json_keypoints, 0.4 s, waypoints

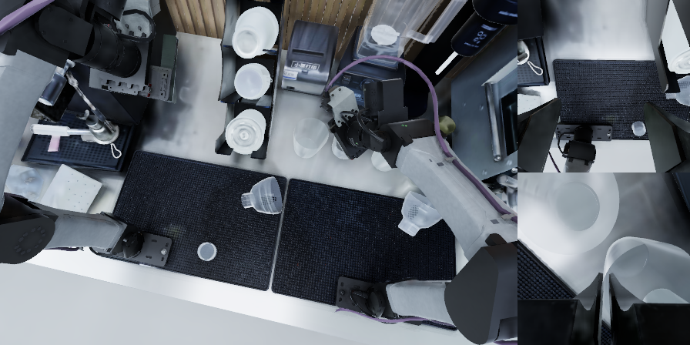R 345 -157 103, 39 37 -84, 78 -62 9, 6. L 277 249 300, 45 -1 -89, 0 -100 1, 87. Camera 17 -15 740, 31 7 -95, 21 -98 0
{"right": {"points": [298.1, -201.6, 204.1, 334.9, -148.7, 102.0, 355.1, -164.8, 104.3]}, "left": {"points": [222.3, 249.5, 407.0, 276.9, 195.1, 300.6, 276.7, 302.1, 299.6]}}

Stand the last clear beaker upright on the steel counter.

{"right": {"points": [294.1, -203.4, 191.2, 316.8, -142.6, 86.6, 359.6, -176.5, 90.5]}, "left": {"points": [222.2, 249.6, 407.2, 276.9, 195.3, 300.7, 276.6, 302.3, 299.8]}}
